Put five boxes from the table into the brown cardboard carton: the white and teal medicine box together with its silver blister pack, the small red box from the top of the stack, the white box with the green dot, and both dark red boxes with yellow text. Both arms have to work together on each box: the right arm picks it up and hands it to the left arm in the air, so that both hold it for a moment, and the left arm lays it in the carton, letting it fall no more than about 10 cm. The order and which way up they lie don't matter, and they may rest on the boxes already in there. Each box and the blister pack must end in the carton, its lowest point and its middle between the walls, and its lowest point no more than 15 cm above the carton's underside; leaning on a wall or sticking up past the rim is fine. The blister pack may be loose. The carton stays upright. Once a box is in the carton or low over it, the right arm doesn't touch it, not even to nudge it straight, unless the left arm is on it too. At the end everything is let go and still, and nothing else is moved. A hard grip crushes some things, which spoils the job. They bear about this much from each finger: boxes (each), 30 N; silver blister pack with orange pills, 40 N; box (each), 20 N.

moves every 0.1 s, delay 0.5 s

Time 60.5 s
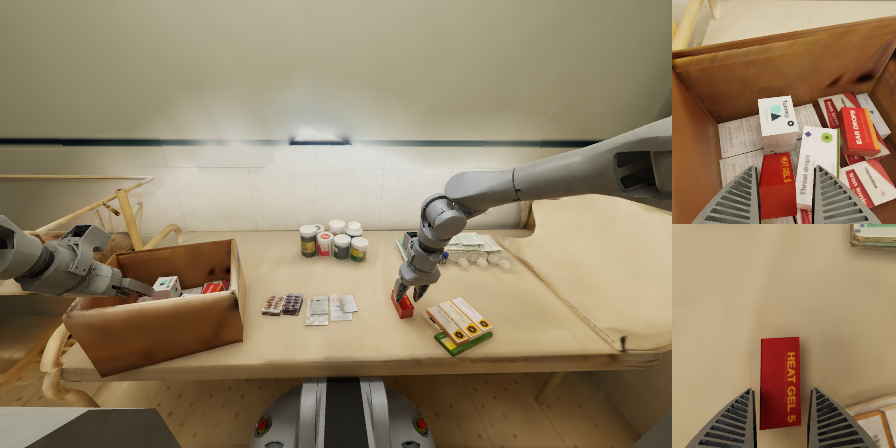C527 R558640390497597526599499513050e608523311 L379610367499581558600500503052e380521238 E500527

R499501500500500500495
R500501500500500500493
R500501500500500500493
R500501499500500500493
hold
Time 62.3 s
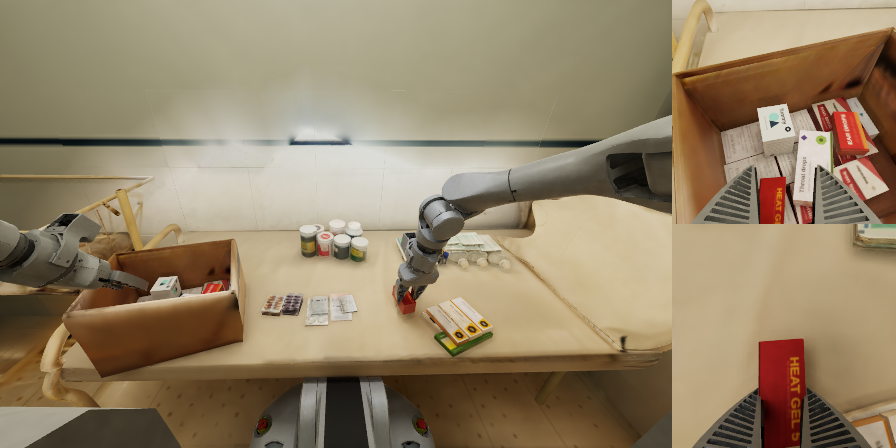C527 R557634390497596526599499516035e609521310 L380597364503580561600501494052e380521234 E500527

R471472497511476504500 L570495512506524503500
R472472498511476504500 L569496512506524503500
R473472498512476503500 L569495512506524503500
R472472498512476504500 L570495512506524503500
R472473497512476504500 L570494512506524503500
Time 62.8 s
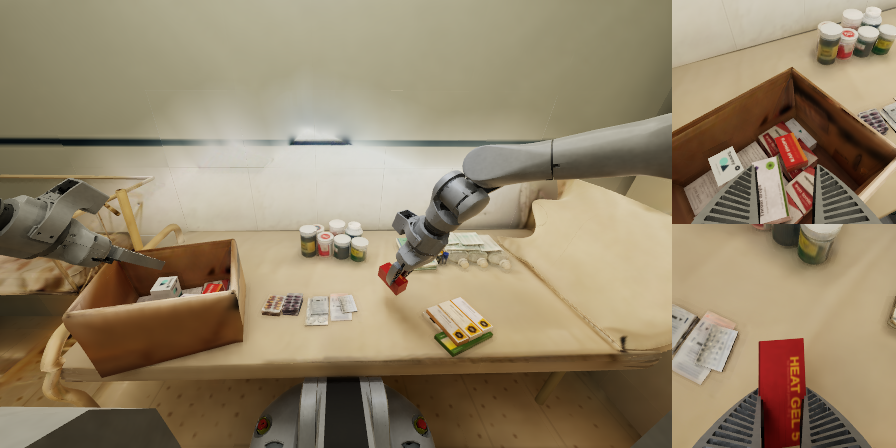C527 R543616389476589540581496558035e618516302 L408583366526573563588509454052e380519232 E500527

R474475497511476503500 L569494513506524503500
R473474497511476503500e506509492 L568494513506523503500e504507541
R473473498512476503500e504511494 L568489515507523502500
R474478496511476504500 L577473524512527503500e501521558
R476479497510478504500 L595464530515534503500e503544579
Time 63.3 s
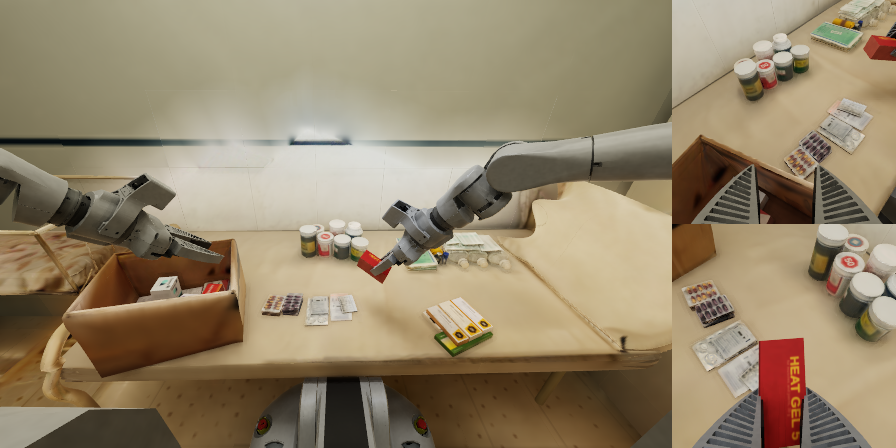C527 R531605388456579542553485584035e623517295 L439581371545569556565518426052e380517241 E500527

R478478499510480503500 L612460533516540504500e511555598
R482483500507485502500 L631457534517544503500e520553614
R487488500505490502500 L650454533518549504500e531544629
R494493501503495501500 L649451530518549506500e535528627
R498496501 L641451526517546507500e538512620
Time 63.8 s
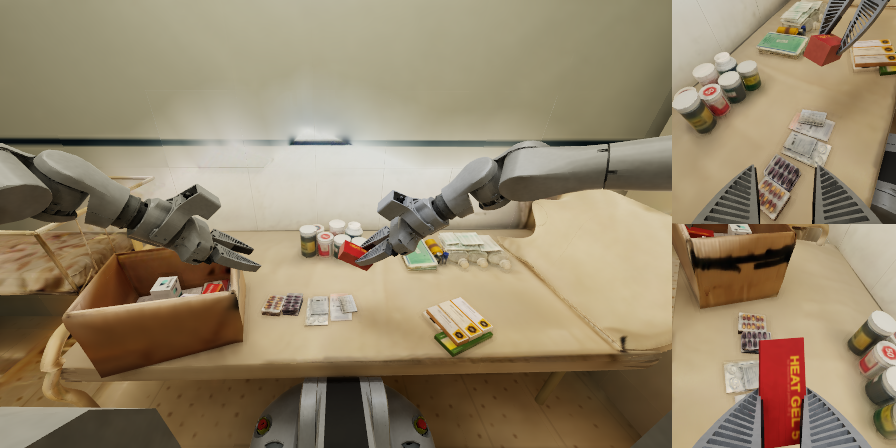C527 R517592386435569532512468594035e625520293 L455588372555569546547520414052e382523255 E500527

R499497502 L617453519516538508500e534498600
R499497502 L587457513514528508500e528489574
R499497502 L553462509511517505500e518486546
R500498502 L519469509507506501500
L500490505
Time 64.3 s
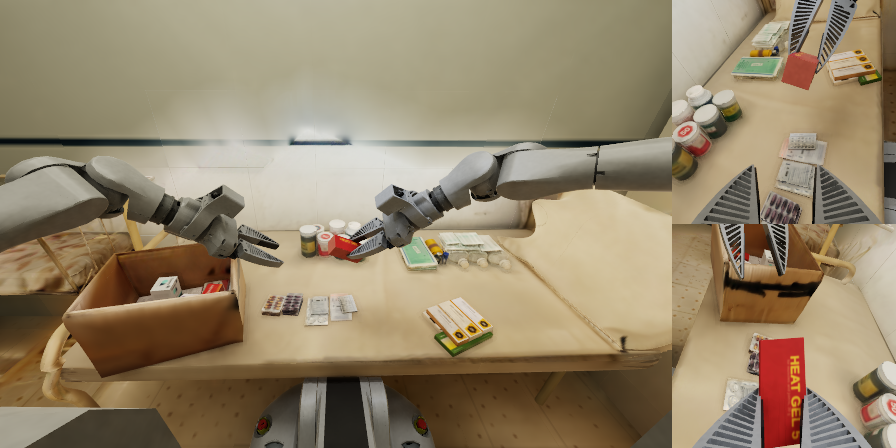C527 R513589385430566527501463593035e624521295 L480586379569565533521527406052e384534272 E500527

L500497501
L500498501
L500498501
L500498501
hold
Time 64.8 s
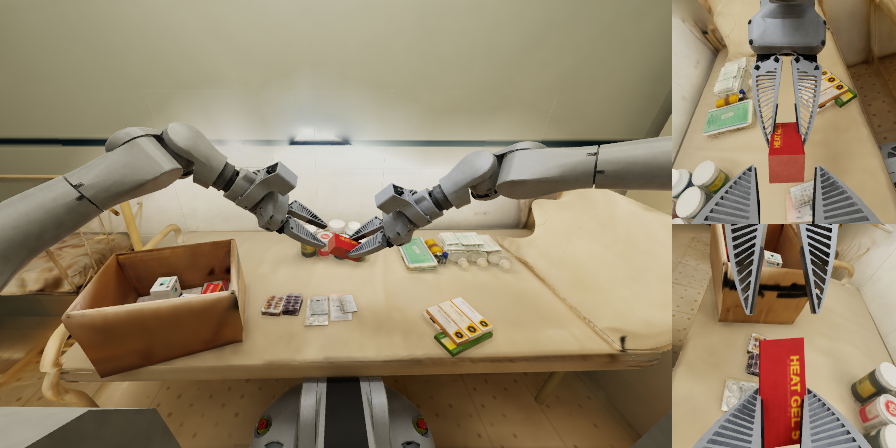C527 R513588386430566527501462593035e624521295 L497577381571566526500537407052e390534289 E500527

hold
hold
hold
L505505502
L510510503
